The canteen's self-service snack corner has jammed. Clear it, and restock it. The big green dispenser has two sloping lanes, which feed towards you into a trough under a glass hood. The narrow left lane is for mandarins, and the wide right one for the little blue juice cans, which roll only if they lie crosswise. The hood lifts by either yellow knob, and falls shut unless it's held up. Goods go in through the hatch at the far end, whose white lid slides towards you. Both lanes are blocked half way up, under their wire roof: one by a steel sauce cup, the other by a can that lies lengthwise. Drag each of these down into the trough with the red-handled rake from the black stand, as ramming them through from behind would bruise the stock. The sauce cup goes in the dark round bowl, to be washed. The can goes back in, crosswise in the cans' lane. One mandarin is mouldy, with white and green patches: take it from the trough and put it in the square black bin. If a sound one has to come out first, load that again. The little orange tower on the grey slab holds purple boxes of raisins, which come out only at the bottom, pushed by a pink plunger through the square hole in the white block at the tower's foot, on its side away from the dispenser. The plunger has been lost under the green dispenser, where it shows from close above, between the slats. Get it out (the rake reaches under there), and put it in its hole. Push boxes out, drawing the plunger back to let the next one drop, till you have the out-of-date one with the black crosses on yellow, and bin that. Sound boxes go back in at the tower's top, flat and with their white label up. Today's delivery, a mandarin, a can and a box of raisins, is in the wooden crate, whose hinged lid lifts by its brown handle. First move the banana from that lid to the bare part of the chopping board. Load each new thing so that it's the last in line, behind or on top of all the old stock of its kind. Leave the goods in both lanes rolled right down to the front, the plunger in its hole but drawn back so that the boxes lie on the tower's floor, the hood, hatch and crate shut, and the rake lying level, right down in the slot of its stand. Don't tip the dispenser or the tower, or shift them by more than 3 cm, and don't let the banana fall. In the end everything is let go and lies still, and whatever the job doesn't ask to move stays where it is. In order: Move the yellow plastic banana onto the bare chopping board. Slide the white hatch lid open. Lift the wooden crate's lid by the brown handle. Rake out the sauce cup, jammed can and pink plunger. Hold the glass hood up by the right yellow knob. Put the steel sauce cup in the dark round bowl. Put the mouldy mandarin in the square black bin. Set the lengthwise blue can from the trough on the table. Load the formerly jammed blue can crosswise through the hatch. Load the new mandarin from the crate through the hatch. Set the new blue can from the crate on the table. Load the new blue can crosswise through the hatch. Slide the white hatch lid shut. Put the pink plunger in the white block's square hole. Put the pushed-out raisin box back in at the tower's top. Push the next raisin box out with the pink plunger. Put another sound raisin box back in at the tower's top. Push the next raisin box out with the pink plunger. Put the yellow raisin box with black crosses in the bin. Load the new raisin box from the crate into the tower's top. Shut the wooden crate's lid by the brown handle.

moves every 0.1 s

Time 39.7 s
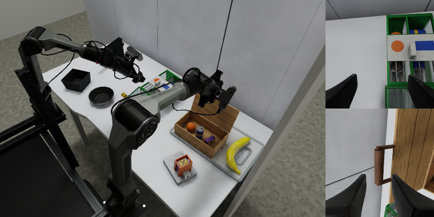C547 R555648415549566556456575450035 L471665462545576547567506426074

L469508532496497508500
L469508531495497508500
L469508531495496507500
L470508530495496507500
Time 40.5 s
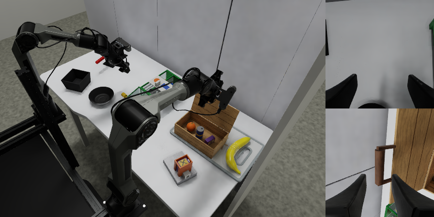C547 R555648415549566557456575450035 L449669483527586543572512432074

L470507530494495503500
L471507530494495503500
L471506531494494501500
L471506531494494501500
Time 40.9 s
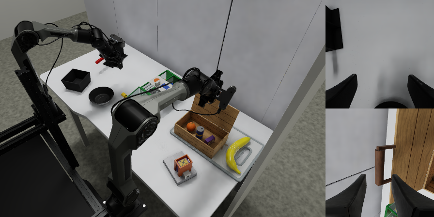C547 R555648415549566557456575450035 L439671494520590540576511436074

L472506530494494500500
L473506530494494499500
L473506531494494498500
L474505532495494498500
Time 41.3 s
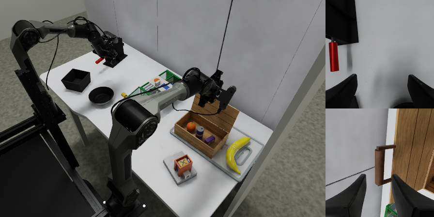C547 R555648415549566557456575450035 L427673503516592535580509441074

L475505533496494497500
L476505534496495497500
L477505535496495496500
L479505533497495496500
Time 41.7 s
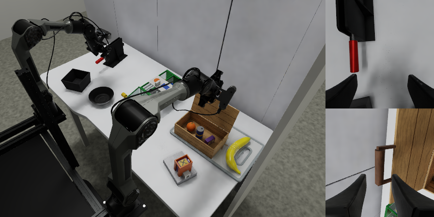C547 R555648415549566557456575450035 L417674513514594531584506445074

L482504530498496496500
L486503526499496496500
L489502522500497496500
L492502519500497496500
